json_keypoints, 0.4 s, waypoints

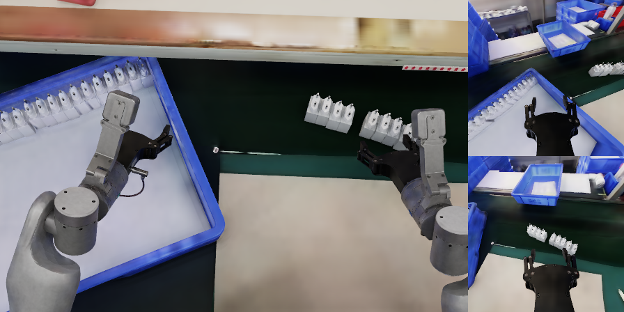R 466 -238 147, 77 18 -61, 21 -98 -3, 71. L 480 186 167, 80 -22 -56, -28 -96 -3, 71. Camera 120 17 1102, 32 1 -95, 3 -100 0
{"right": {"points": [373.4, -259.6, 220.4, 456.4, -193.6, 148.1, 475.0, -282.3, 145.5]}, "left": {"points": [384.7, 212.5, 234.5, 467.4, 142.9, 165.5, 492.9, 229.8, 167.8]}}

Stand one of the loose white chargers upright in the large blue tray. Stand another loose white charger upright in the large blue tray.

{"right": {"points": [408.7, -330.4, 213.9, 461.8, -245.4, 133.9, 507.8, -323.4, 132.8]}, "left": {"points": [445.9, 122.9, 207.4, 491.3, 35.1, 125.7, 551.5, 101.7, 137.8]}}
